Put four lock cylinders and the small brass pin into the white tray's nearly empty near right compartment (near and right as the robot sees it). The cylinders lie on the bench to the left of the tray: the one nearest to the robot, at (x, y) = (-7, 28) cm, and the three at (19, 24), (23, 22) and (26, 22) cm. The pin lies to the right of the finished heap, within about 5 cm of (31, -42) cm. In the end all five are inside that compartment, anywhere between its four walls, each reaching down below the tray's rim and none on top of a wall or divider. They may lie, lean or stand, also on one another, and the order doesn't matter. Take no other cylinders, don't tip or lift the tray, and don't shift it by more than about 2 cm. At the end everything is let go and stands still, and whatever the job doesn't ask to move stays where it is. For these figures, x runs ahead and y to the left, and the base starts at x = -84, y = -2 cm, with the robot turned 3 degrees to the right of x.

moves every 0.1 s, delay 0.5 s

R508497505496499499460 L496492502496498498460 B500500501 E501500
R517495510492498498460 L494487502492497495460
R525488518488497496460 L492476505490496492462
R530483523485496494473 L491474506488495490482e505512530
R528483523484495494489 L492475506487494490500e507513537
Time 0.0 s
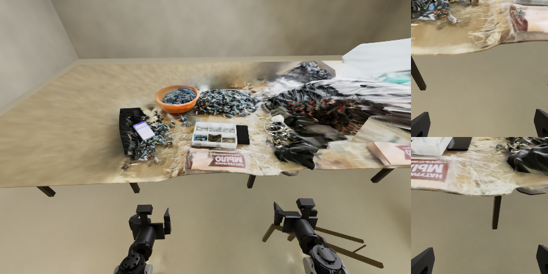C542 R574658328501536593600501499089e567649172 L450662325499539592600498502090e459648168 E500542

R531487519483496493500 L493475507487494491500
R519489515491498495500 L495484505493496495500
R522496512484496494500e673434546 L496487502489498493500e394495523
R531497514476495492500e694405569 L490485500483496492500e390492536
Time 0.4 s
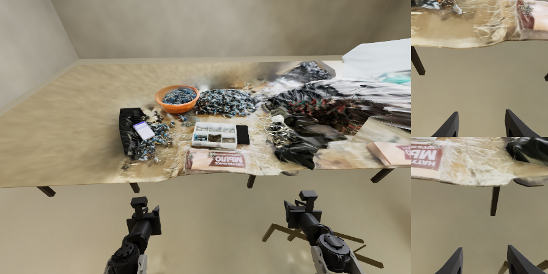C542 R581657332498554584600498504030e576651180 L447656326498553585599489509036e460650174 E500542

R542493519470493489500e707377592 L489479502479495489500e401492549
R551489523464492487500e707345609 L489474503482497486500e422483545
R552492518465494487500e690336602 L491479500483497490500e444474535
R555495513467496486500e673331593 L494484499482497494500e463467524
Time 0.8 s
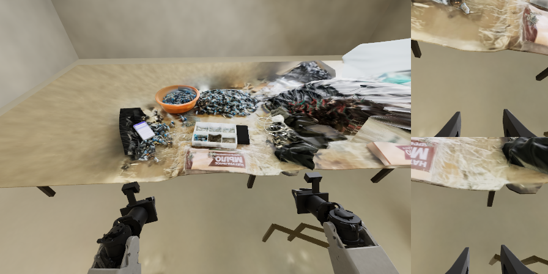C542 R585652338496560580600497508027e595651192 L444650328498560580596480517036e451653184 E500542

R569498515462496483500e660325600 L492485500488499492500e477465517
R562511505471500485500e645339579 L497494501494500500500
R575515507467500483500e628345581 L495491500496499500500
R568524498477504486500e615359560 L507503496498502502500
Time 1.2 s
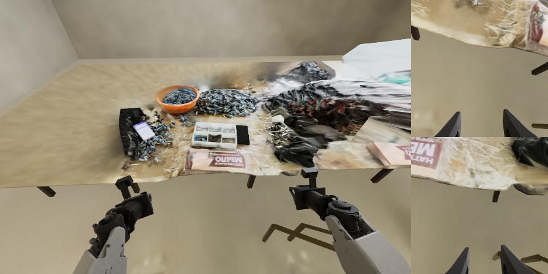C542 R582649341490564576599498514027e614642199 L443645329502569572593472525036e434650190 E500542

R568524496480506487500e601371552 L505502497
R569524495483508487500e588385544 L501504496e467483495
R575519499477506486500e571390548 L500493498497500497500e490484500
R562517494488508489500e560403530 L498501497499501501500e483481494
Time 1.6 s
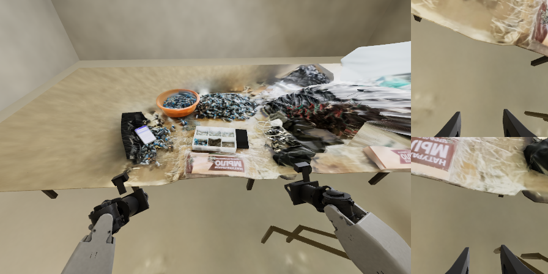C542 R585648343486571569598498522027e636629208 L445646328503576565591471529036e431646194 E500542

R567505503485506488500e545410533 L496495499495497498500
R568499511481503488500e530422538 L497491498493498492500
R556495512484503490500e518433532 L495490499492497492500e527480506
R542492513490502493500e510444525 L502490501493497497500
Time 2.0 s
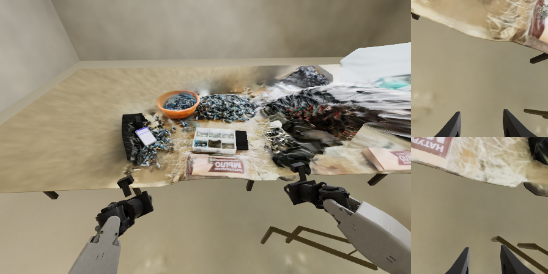C542 R588657346488580559597496525027e653614223 L445650331503576565591471530036e431646196 E500542

R537489517489500494500e504452527 L500489500495500497500
R524490514493500496500 L498489500495499497500
R515487513498501498500 L499491499493498499500
R511486513496500499500e497465519 L497489499495499498500
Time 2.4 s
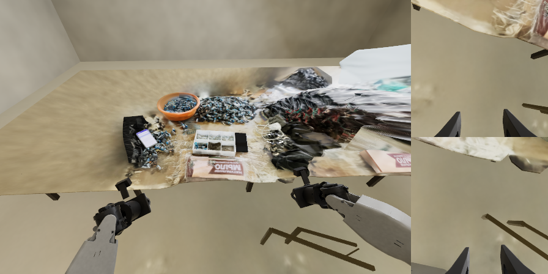C542 R600664342497588548597491523027e659603226 L443655330507580560588467534036e431647195 E500542

R506490506495499499500e499462518 L500490499495499497500
R508489508497499499500e498463517 L501492498494499499500
R514482517498500498500 L498490499495499498500
R511483514 L500490499495499498500
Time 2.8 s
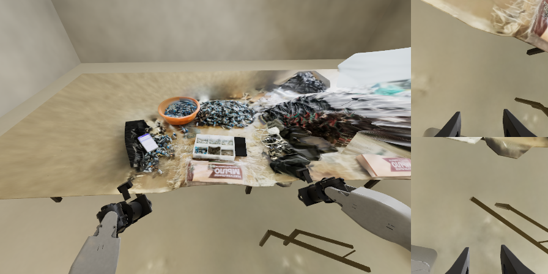C542 R609672346502592540596488524027e659597232 L441661329507583556587468537036e434647195 E500542

R506488509499500498500e498475513 L501492499496499499500
R503490506497499499500e498472515 L499490499496499499500
R510490508495499499500 L499491499495499497500
R515483516498500498500 L498490499494499497500
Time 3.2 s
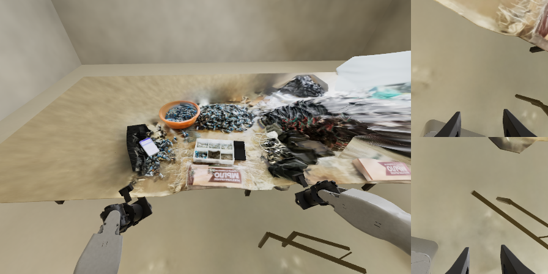C542 R611683344502594533596489525027e658599235 L441670330509586551586467540036e435649197 E500542

R512482516499500498500 L498488500495499498500
R507488508498500499500e494467516 L498488500495499499500
R505491506497500499500e494467517 L498489499496499498500e479464503
R506487509497499499500 L499490499496499498500e442462502
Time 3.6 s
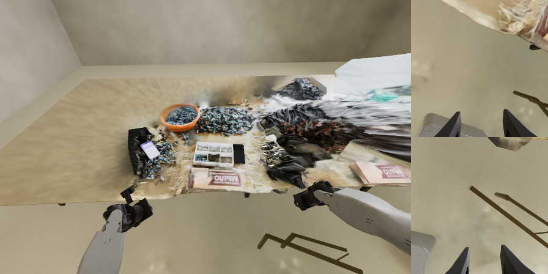C542 R611687344502596527595490529027e656594240 L440672327510587548584466544036e437644195 E500542

R508481517 L496491498497500500500
R505486512 L490495498497500502500e416463508
R503495503 L492499498e436474507
L495501497e454482505
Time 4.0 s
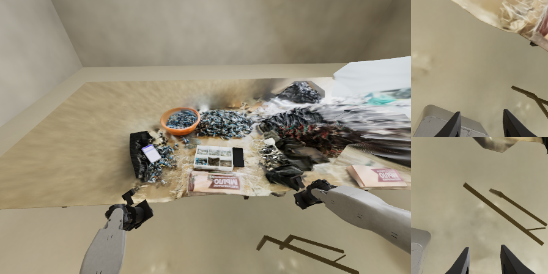C542 R615695351503597522595490530027e655595251 L440678335513589544581465547036e434644204 E500542

L493500497e473490502
R502499500 L494500497
R502499501 L500501497
R502498501 L501501497
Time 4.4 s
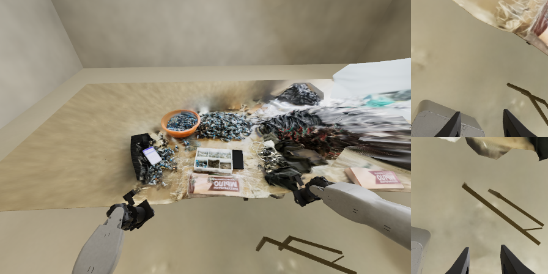C542 R615696355504597524595489530027e651597252 L438682333514590542581465548036e416640203 E500542

L501501497
L501501497
L501501498
L501500498
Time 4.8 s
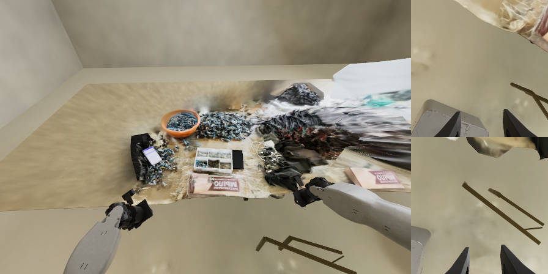C542 R615696355504597524595489530027e651597252 L436682333512590541581467548036e409637204 E500542

hold
hold
hold
B505498502
B510497503
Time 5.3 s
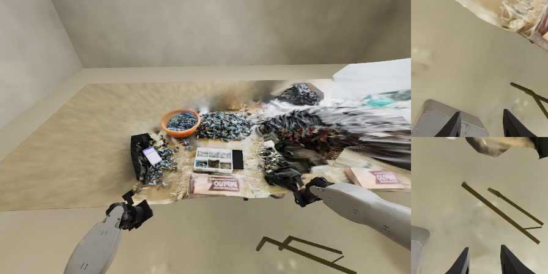C542 R615696355504597524595488530027e651597253 L437682333513590541581467548036e409637204 E500542

B514496504
B517494504
B518493505
B519493505
B519493505
B519493505
B519493504
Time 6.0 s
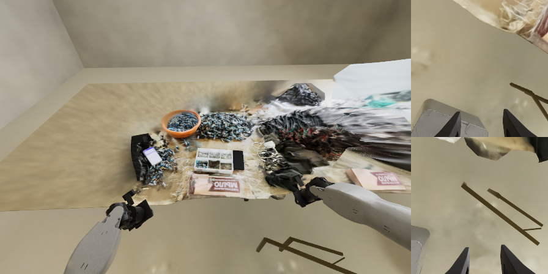C542 R615696357504597524594488531027e652597255 L437682334513590541581467548036e410637205 E500542

B519493504
B519493505
B519493505
B519493505
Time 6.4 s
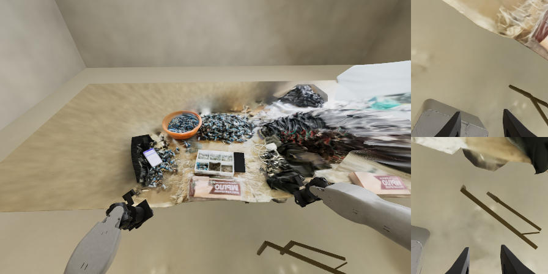C542 R618699352504597524594488532027e656599250 L440684327512590541581467549036e414640198 E500542

B519493505
B519493505
B519493504
B519493504
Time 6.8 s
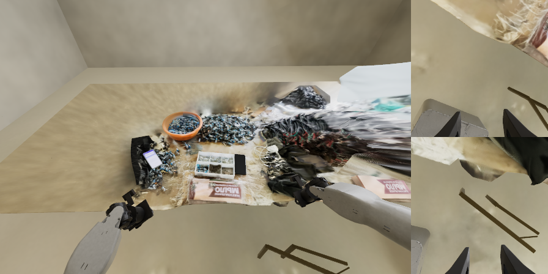C542 R616700357504597524594488532027e654600255 L438686333512590541581467549036e412641204 E500542

B518493505
B518493505
B518493505
B519493505
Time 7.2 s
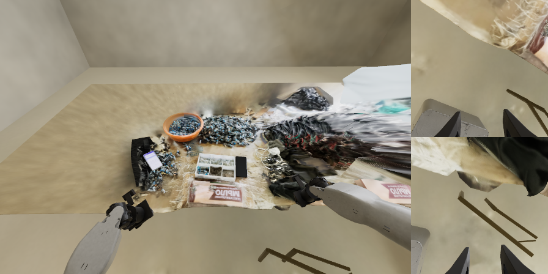C542 R616698356504597524594488531027e652598254 L438684333513590541581467548036e410639205 E500542

B519493505
B519493504
B519493505
B519493505
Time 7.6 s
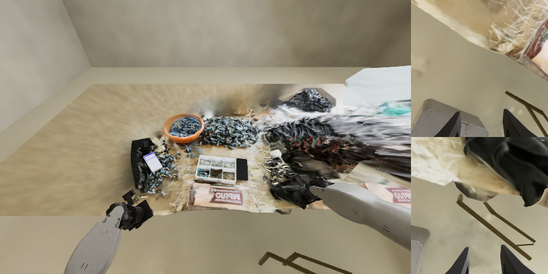C542 R616701351504597524595488530027e652601249 L438686329513590541581467548036e410642201 E500542

B519493505
B519493505
B519493504
B519493504
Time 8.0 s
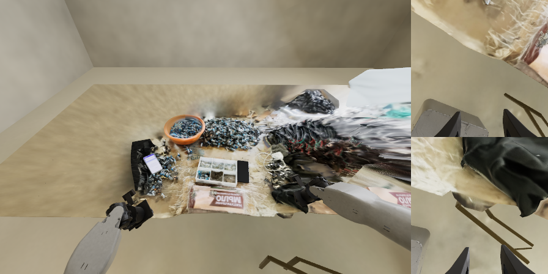C543 R617702353504597524595488530027e652602251 L438687331513590541581467548036e410643203 E500542

B518493504
B518493505
B518493505
B519493505
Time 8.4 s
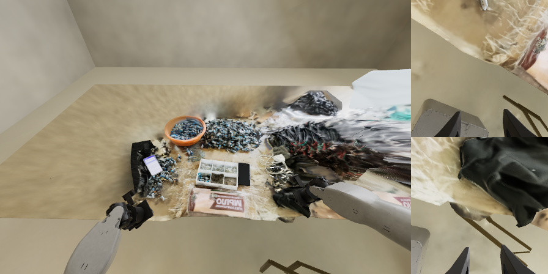C542 R614697350504597524595488530027e650597248 L436682328513590541581467548036e408638199 E500542

B519493505
B519493505
B519493505
B519493505
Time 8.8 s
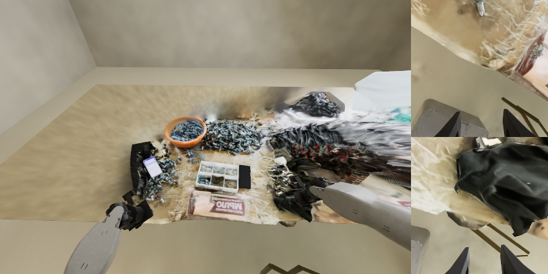C542 R617701354504597524594488531027e654601252 L439687331512590541581467549036e412642202 E500542

B519493504
B519493504
B519493505
B518493505
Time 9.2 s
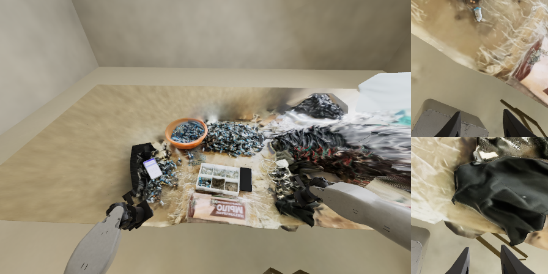C541 R616699355505597524595488530027e651600252 L438685334513590541582467547036e409640206 E500542

B518493505
B518493505
B519493504
B519493504
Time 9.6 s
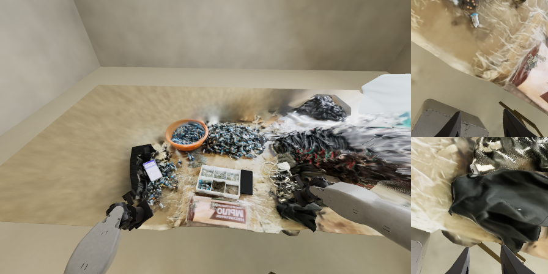C542 R619703354504597524594488531027e655603252 L440689331513590541581467548036e413644203 E500542

B519493504
B519493505
B519493505
B518492505
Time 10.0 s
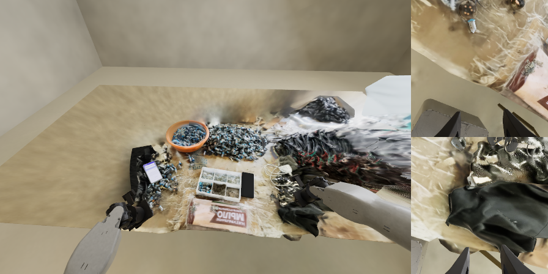C542 R616701353504597524595488530027e653601251 L438687331513590541581467548036e410642202 E500542

B518492505
B518493505
B519493505
B519493505
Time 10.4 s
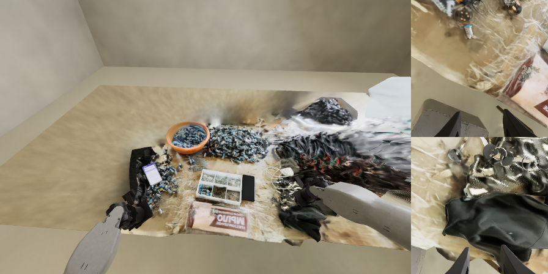C542 R617701353504597524595488531027e653601251 L439686330513590541581467548036e411642202 E500542

B519493505
B519493504
B519493504
B519493505
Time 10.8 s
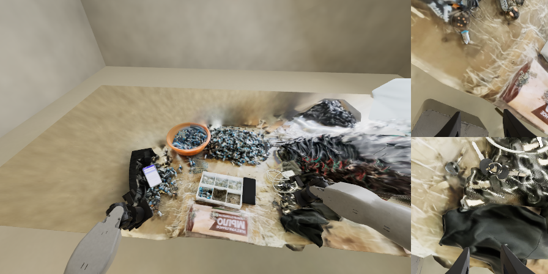C542 R617703355504597524594488531027e654603253 L439688332512590541581467549036e412643203 E500542

B519493505
B518493505
B518493505
B518493504
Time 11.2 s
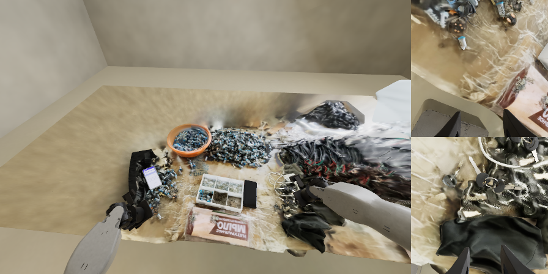C542 R616700353504597524595488530027e651600251 L437685332513590541582467547036e409641203 E500542

B519493504
B519493505
B519492505
B519492505
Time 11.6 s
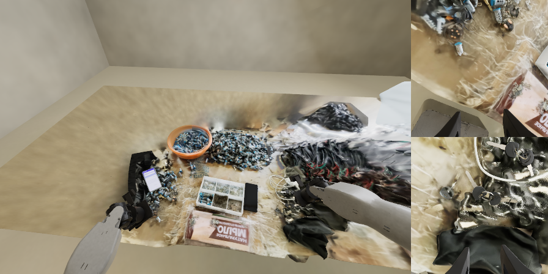C542 R616699354505597524595488530027e651599252 L437685334513590541582467547036e409640205 E500542

B518492505
B518493504
B518493504
B519493505
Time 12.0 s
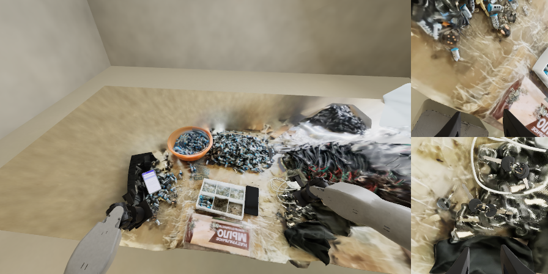C542 R619699353504597524594488531027e656600251 L440685330512590541581467549036e414640201 E500542

B519493505
B519493505
B519493505
B519493505
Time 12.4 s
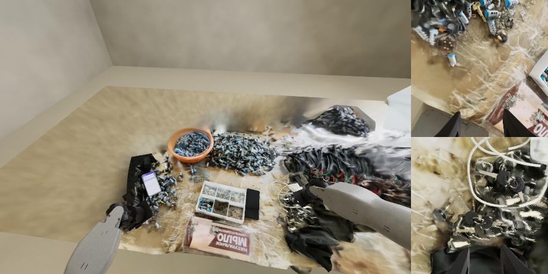C542 R619695356504597524594488531027e656595254 L441680333513590541581467548036e414635204 E500542

B518493505
B518493504
B518493504
B518493505
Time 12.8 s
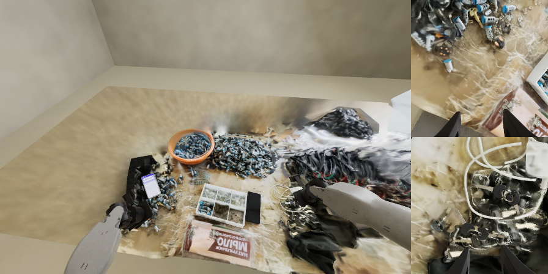C541 R619700355504597524595488531027e655600253 L441685333513590541581467548036e413641204 E500542

B519493505
B519493505
B519493505
B519493505
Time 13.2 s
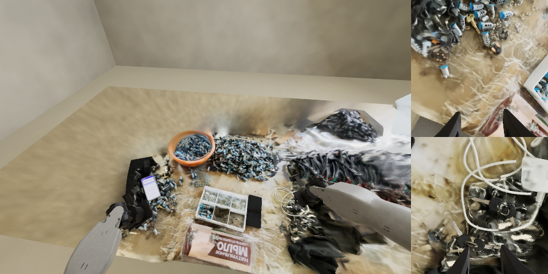C542 R618702355504597524594488531027e654602253 L439687332513590541581467548036e412643203 E500542

B518492504
B518492504
B518492505
B519493505
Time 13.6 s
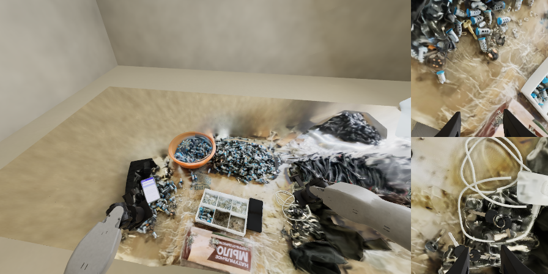C541 R618699354504597524595488530027e654599251 L439684331513590541581467548036e412640203 E500542

B519493505
B519493505
B518493505
B518493504
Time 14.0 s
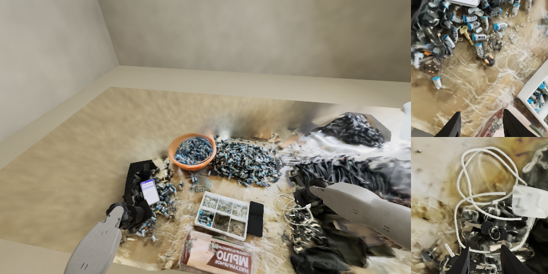C542 R615700355504597524594488531027e652600253 L437686332512590541581467548036e410641203 E500542

B518493504
B518493505
B519493505
B519493505
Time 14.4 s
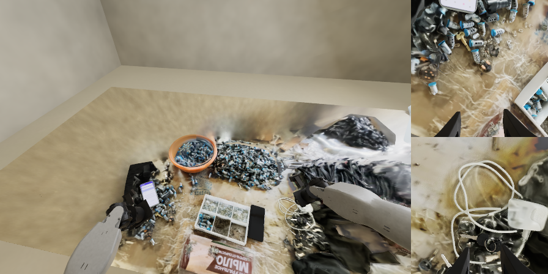C542 R616706353504597524594488531027e653606251 L438691330513590541581467548036e411647201 E500542

B519493505
B519493505
B518493504
B518493504
